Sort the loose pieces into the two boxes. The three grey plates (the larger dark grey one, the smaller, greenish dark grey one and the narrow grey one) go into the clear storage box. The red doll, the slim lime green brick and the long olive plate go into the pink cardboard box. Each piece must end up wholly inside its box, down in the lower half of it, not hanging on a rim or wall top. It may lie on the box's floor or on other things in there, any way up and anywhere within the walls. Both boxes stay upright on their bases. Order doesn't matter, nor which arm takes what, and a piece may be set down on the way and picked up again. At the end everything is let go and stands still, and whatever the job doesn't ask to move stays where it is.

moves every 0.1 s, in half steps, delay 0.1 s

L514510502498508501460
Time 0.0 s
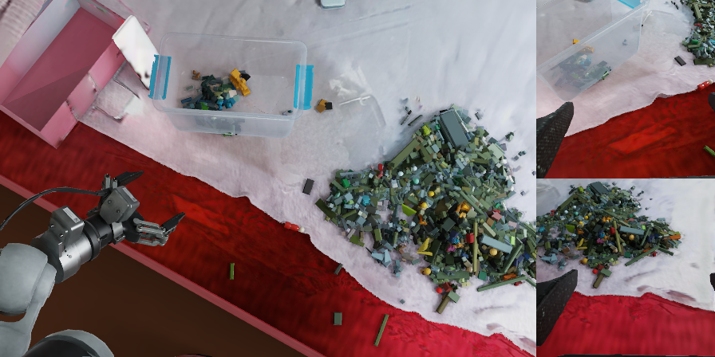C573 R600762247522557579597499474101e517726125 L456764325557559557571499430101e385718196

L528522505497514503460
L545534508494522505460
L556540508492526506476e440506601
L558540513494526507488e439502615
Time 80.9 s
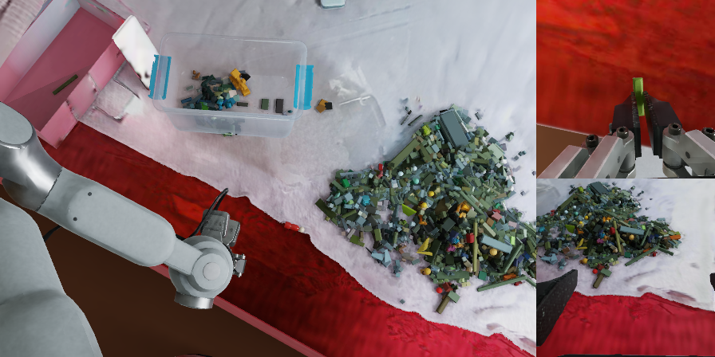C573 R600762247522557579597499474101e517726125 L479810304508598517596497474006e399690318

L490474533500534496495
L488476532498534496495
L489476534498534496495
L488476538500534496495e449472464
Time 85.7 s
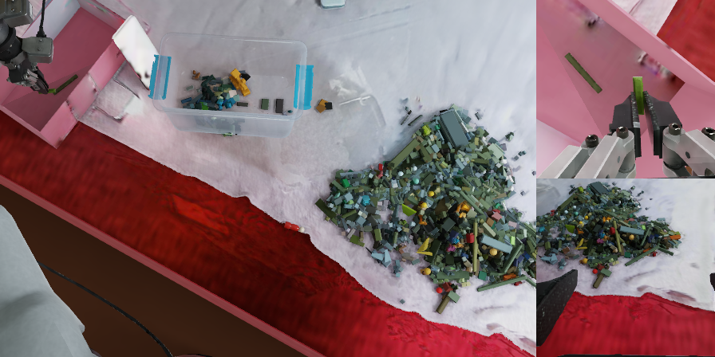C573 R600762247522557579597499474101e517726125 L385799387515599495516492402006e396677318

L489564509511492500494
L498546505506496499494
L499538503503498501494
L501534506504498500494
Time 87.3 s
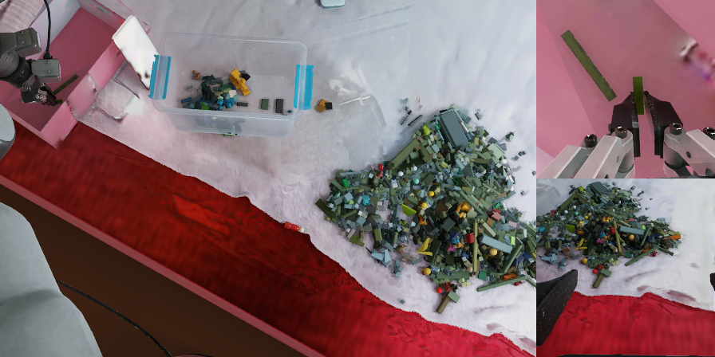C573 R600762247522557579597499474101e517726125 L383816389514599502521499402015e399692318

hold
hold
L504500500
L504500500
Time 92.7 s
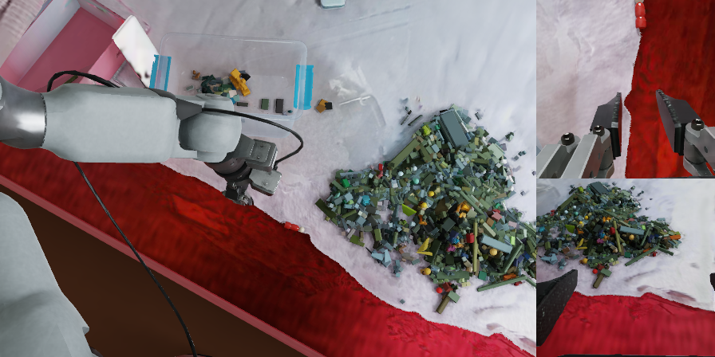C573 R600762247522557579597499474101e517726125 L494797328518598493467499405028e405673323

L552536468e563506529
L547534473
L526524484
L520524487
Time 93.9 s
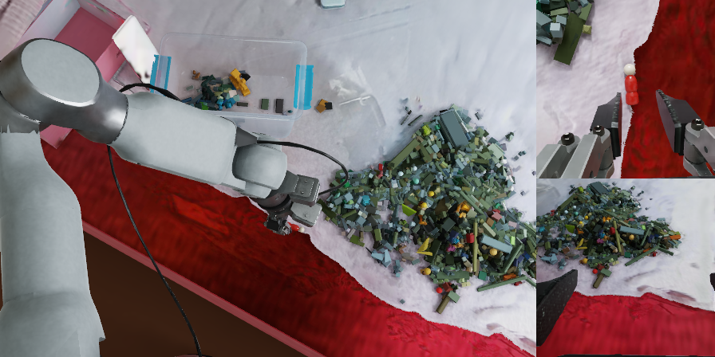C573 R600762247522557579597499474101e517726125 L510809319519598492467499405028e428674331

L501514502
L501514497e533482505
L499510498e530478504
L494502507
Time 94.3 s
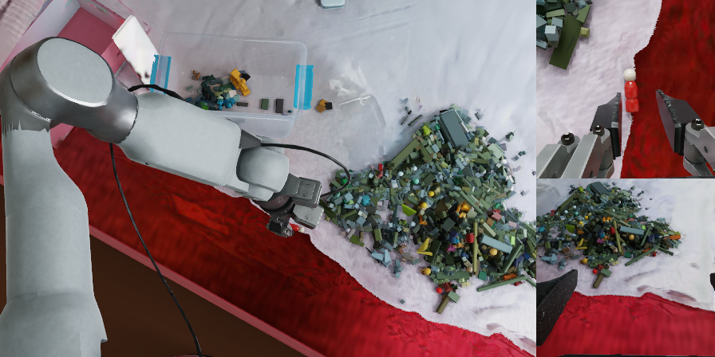C573 R600762247522557579597499474101e517726125 L511811318519598492467498406028e431673331

L495500509
L498500505
L498500505
L497500503
hold
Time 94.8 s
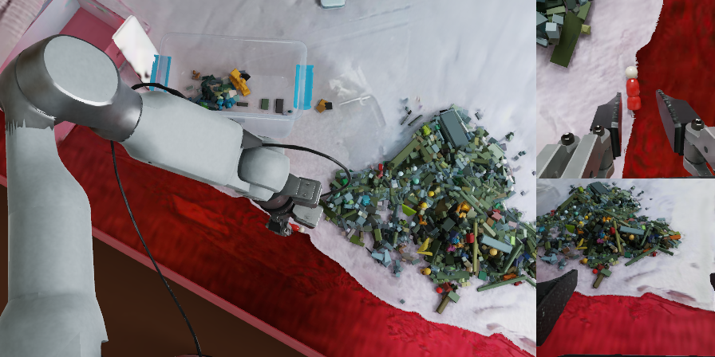C573 R600762247522557579597499474101e517726125 L510811319518598492468499405028e432672331

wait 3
L499504503
L497510503499498498500
L496514506
L495516502e522490501
L496516500e529486502
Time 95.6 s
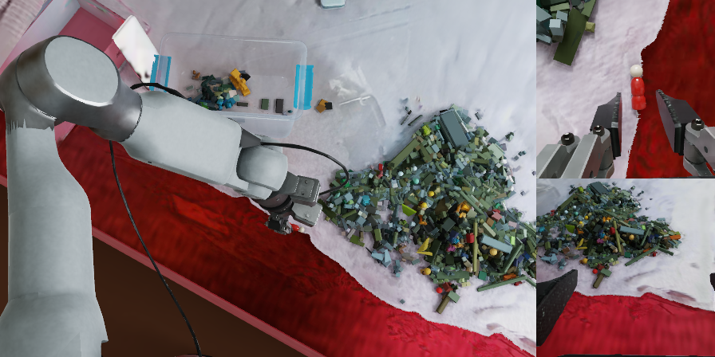C573 R600762247522557579597499474101e517726125 L510813320520598492469499405028e433672332

L496514502
L497514503
L498514501
L498514496e521496502
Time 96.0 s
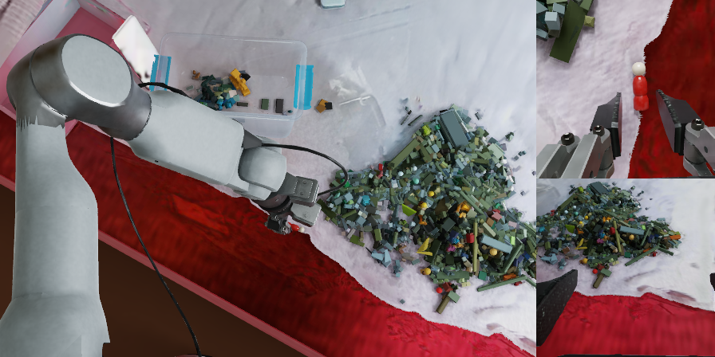C573 R600762247522557579597499474101e517726125 L510815321519598493469499405028e437671332

L498512496e522492501
L496508502
L498506505
L501506502
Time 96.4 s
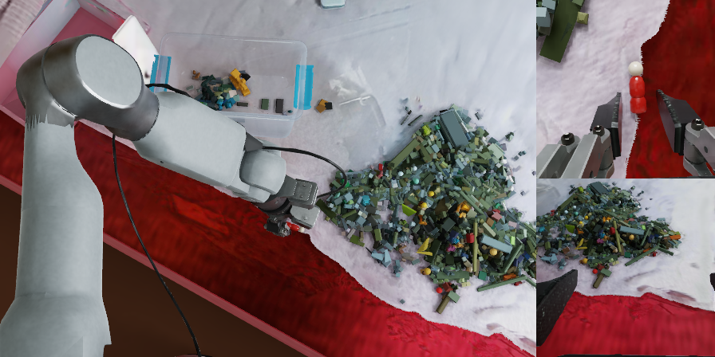C573 R600762247522557579597499474101e517726125 L510817320519598493469499405028e440671332

L501508497
L498510496e518498501
L498510496e520496500
L495510498
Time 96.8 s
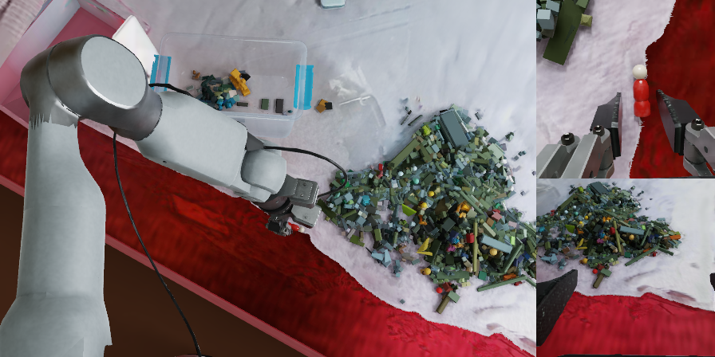C573 R600762247522557579597499474101e517726125 L511818320520598492468499405028e441671332

L500500500
hold
hold
hold
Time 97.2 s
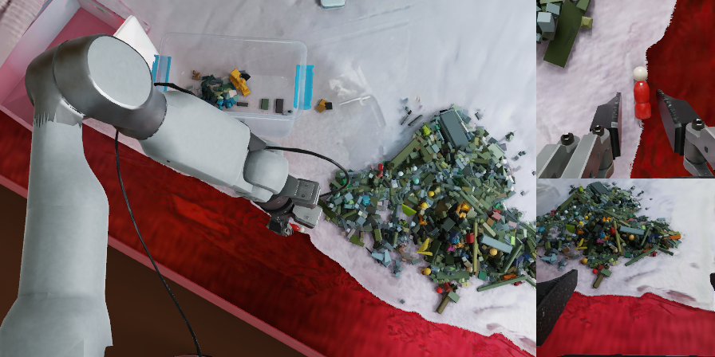C573 R600762247522557579597499474101e517726125 L511818320520598493468499405028e442670332

L497504499500500500472
L498506501500500500472
L498504501500500500481
L499504498499500498489
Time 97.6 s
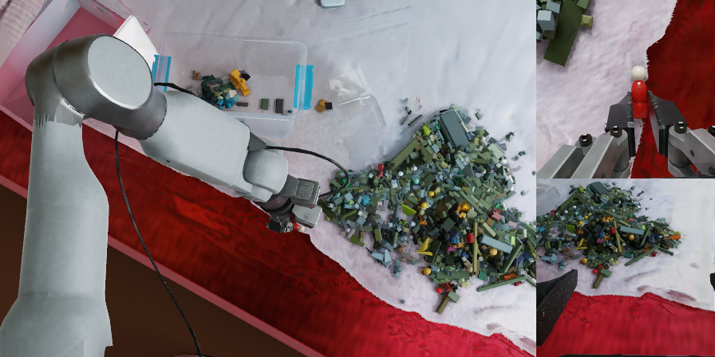C573 R600762247522557579597499474101e517726125 L511818321520598493468499405012e442670332

L499504498500500500489
L499504498500500500489
L497504499
L497504499
L497504499
L497504499
L494486501
L487468501
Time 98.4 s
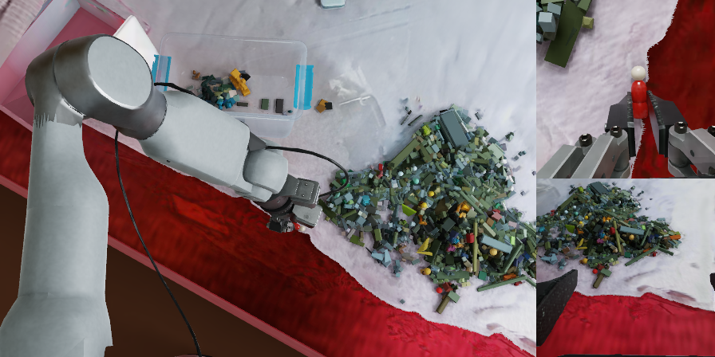C573 R600762247522557579597499474101e517726125 L511818321520598493468499405012e441668332

L471446509497500499490
L458434514495500498490
L434428525493498499490
L420426527493498499490
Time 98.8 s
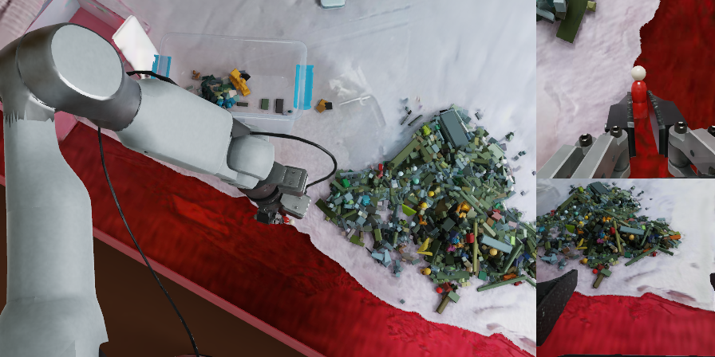C573 R600762247522557579597499474101e517726125 L502806323520597489468496405012e431660330

L412424533493498499490
L411424531493498499490
L412426535493498499490e394466453
L412430533494498501490e394478449
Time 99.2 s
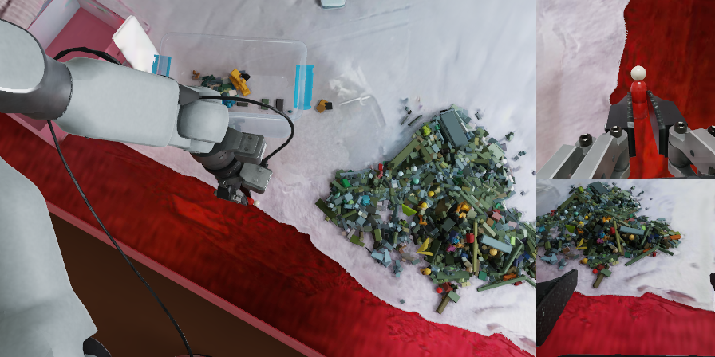C573 R600762247522557579597499474101e517726125 L483791329519597483469490406012e414650323

L424448531496494502490
L435464531499490503490
L438484528502488504490
L436494528502486505490
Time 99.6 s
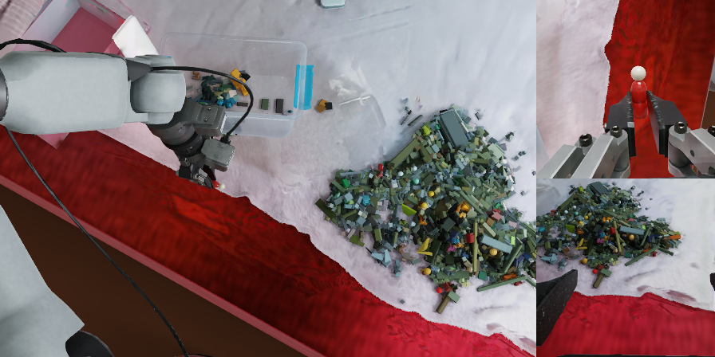C573 R600762247522557579597499474101e517726125 L469784335518597483474488404012e400647316

L434504525502484510490
L436510528505484511490e465512481
L438514528505484511490e469514483
L439514525504482509490
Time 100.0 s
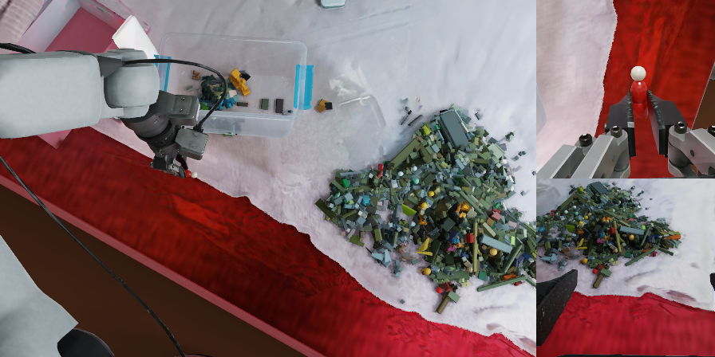C573 R600762247522557579597499474101e517726125 L456786339512598487486488402012e393648312

L439508531504482509490
L438506534502482510490
L442498541501482508490
L443492545500482509490
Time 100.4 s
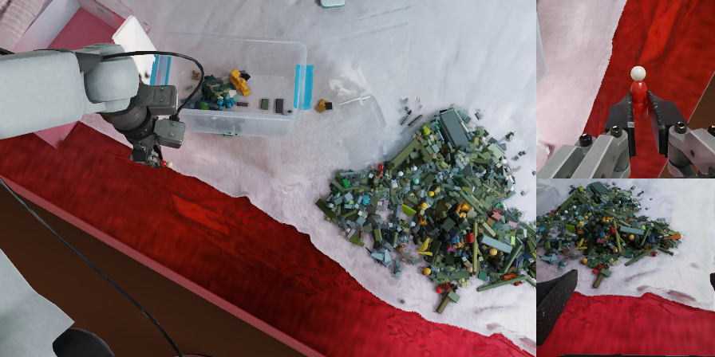C573 R600762247522557579597499474101e517726125 L444787346507599489499489401012e391648310

L448484550499484507490e510484502
L452480554500484504490e515482504
L452476559500484504490
L453476556498484505490
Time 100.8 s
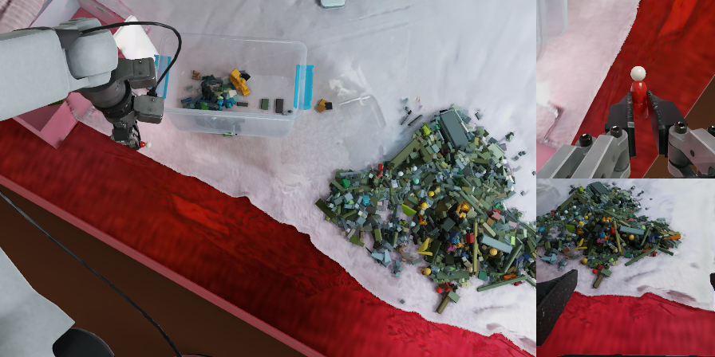C573 R600762247522557579597499474101e517726125 L434784355504599488511488401012e392647310

L457474556500486504490
L456476554500486504490
L456478553498486505490
L455478555498486505490e530494517
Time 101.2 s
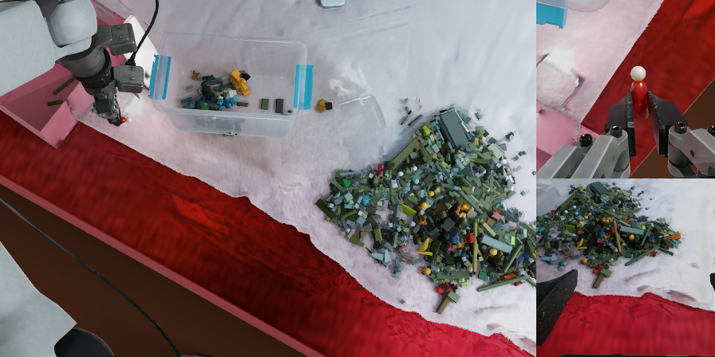C573 R600762247522557579597499474101e517726125 L425778365502599487521487403012e394646312

L455482555499484503490e525500517
L450488555499482503490
L445502553502478499490
L447508554505478498490
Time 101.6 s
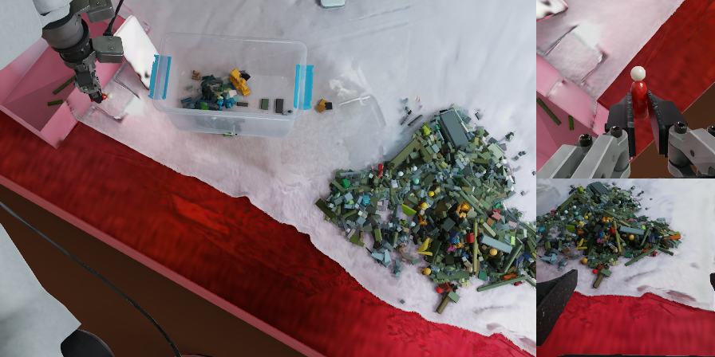C573 R600762247522557579597499474101e517726125 L416776376503599487533487407012e398647315

L447520548506476495490
L450530544508474492490
L448538541510474493490
L450538540512474492490
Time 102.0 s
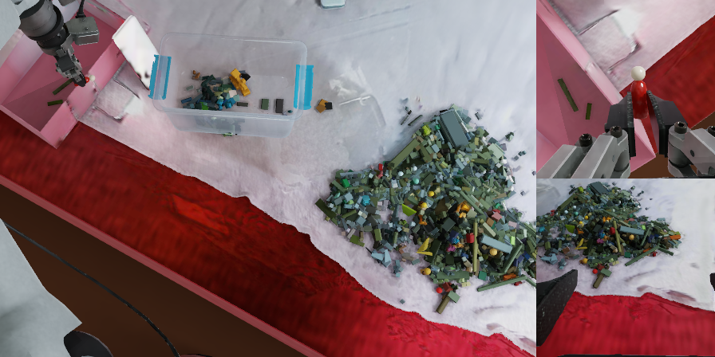C573 R600762247522557579597499474101e517726125 L406781385508599493549490413012e396654316

L454538538512476492490
L449538538512476492490
L451542537511474495490
L448544536511474495490
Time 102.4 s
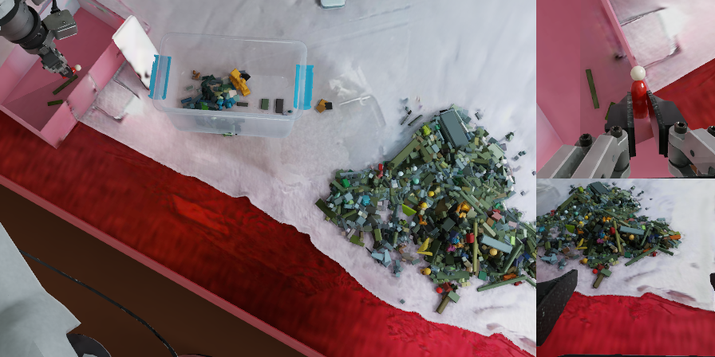C573 R600762247522557579597499474101e517726125 L398788393514599504563494423012e393662316

L453550532510478498490
L450554531510478498490
L459560525508482499490
L463560521505486502490
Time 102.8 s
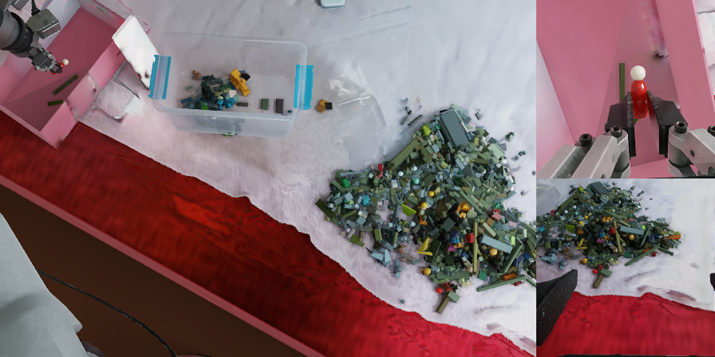C573 R600762247522557579597499474101e517726125 L389798400515598513574497433012e394672317

L479540512503492501490
L484536509503494501490
L487536510503494501490
L490540507
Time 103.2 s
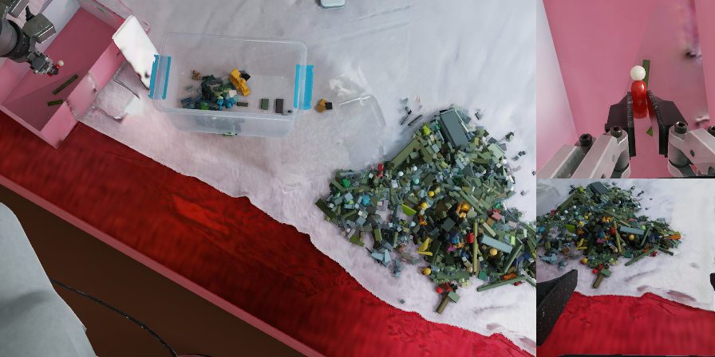C573 R600762247522557579597499474101e517726125 L386806402514598516578499437012e397680319

L492530506500498500490
L493524503e500532496
L495520502e498524495
L502516504502498499490
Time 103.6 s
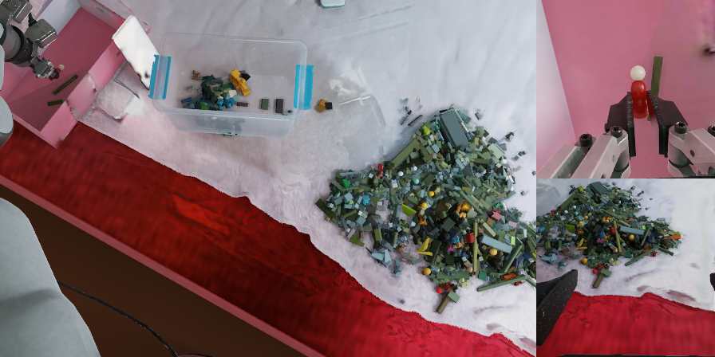C573 R600762247522557579597499474101e517726125 L385811403513598516578499438012e400687320

L499514503
L503516501502498499490
L502516499
L498514501
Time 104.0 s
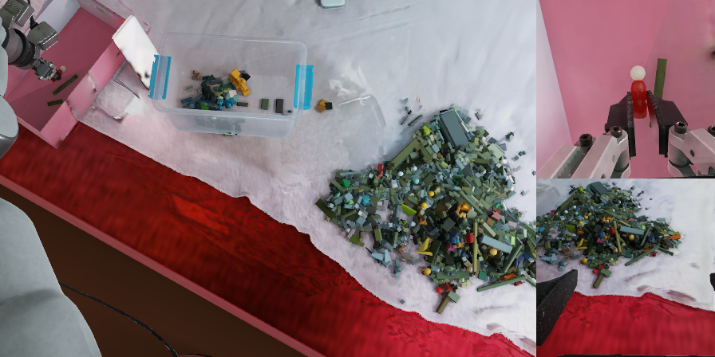C573 R600762247522557579597499474101e517726125 L384814403513598517579500439012e400690319

L501508502500500500514
L500506500500500500513
L500502500499500498511
hold
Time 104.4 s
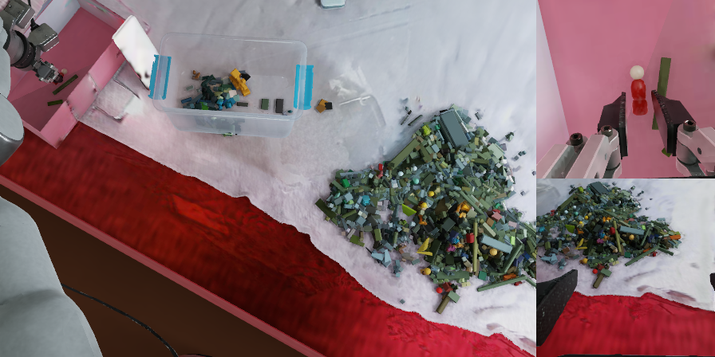C573 R600762247522557579597499474101e517726125 L384815404513598516579500439023e401692319

hold
hold
hold
hold
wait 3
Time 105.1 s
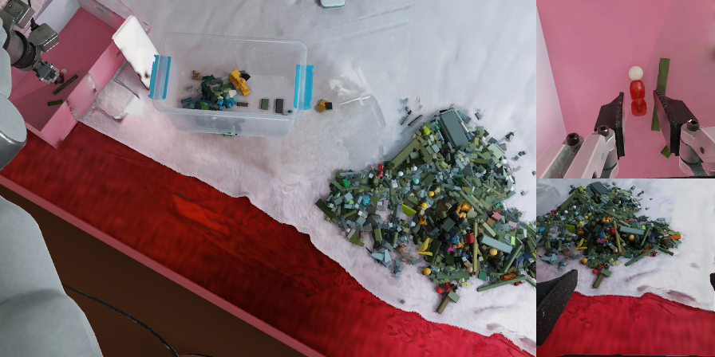C573 R600762247522557579597499474101e517726125 L384815404513598516579499439024e401691319

hold
L500482500
L499464498
L497436499
L501420497
L505398498502500499536
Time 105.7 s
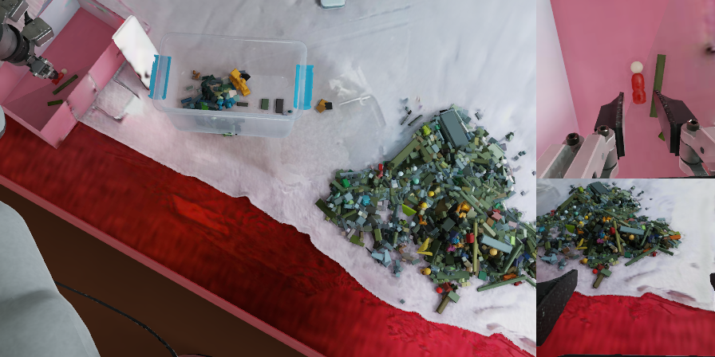C573 R600762247522557579597499474101e517726125 L383804403512598516579500439024e395682317

L505384498501500497536
L510390498500500496527e443438455
L509404500501500497509e450458457
L515428504
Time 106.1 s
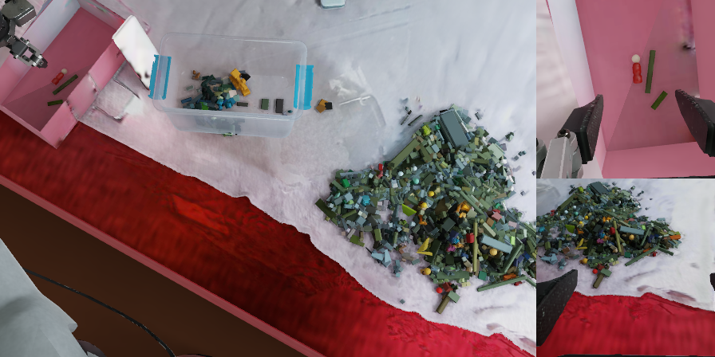C573 R600762247522557579597499474101e517726125 L381784402511598515579500439059e386669311

L513444505
L506470499
L501488497
hold
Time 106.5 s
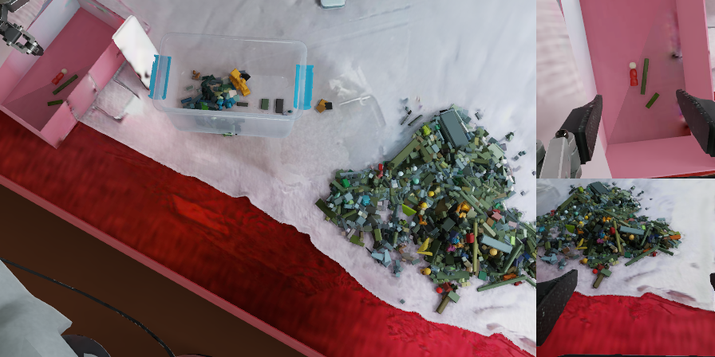C573 R600762247522557579597499474101e517726125 L384777403513598517579500439059e383665308

hold
hold
hold
hold
hold
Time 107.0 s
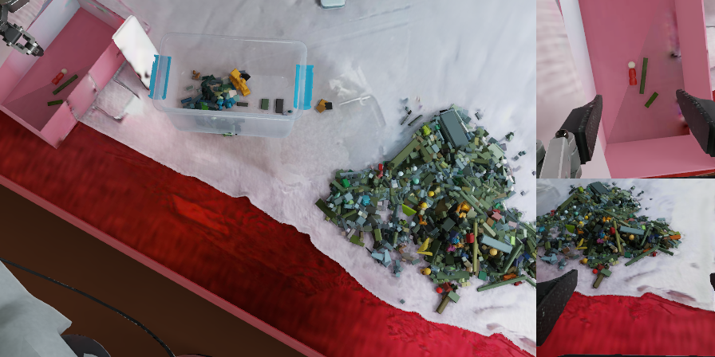C573 R600762247522557579597499474101e517726125 L383777402513598517579500439059e382665307

hold
hold
hold
hold
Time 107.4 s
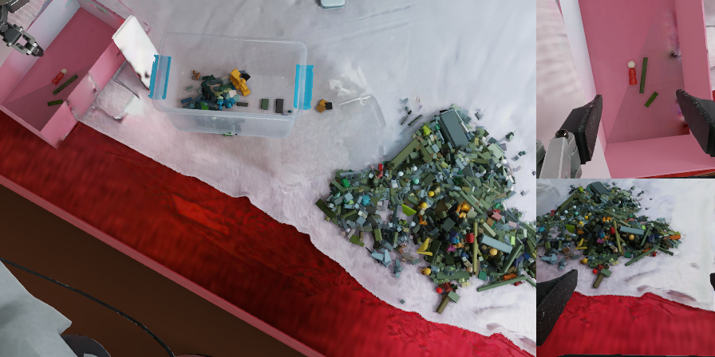C573 R600762247522557579597499474101e517726125 L383777402513598517579500439059e382665307

hold
hold
hold
hold
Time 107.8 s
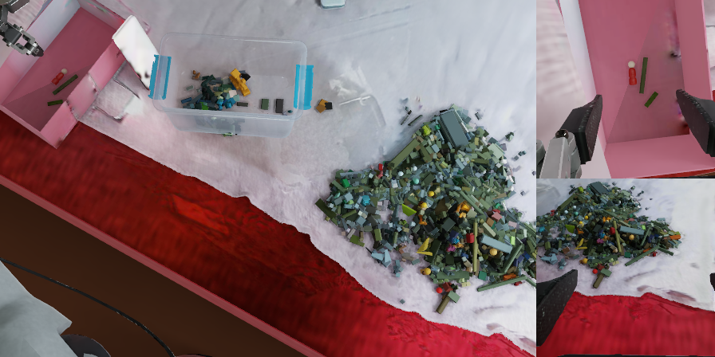C573 R600762247522557579597499474101e517726125 L383777402513598517579500439059e382665307

hold
hold
hold
hold
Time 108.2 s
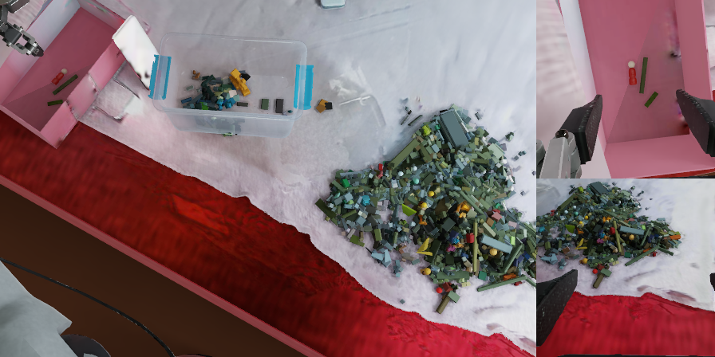C573 R600762247522557579597499474101e517726125 L383777402513598517579500439059e382665307

done
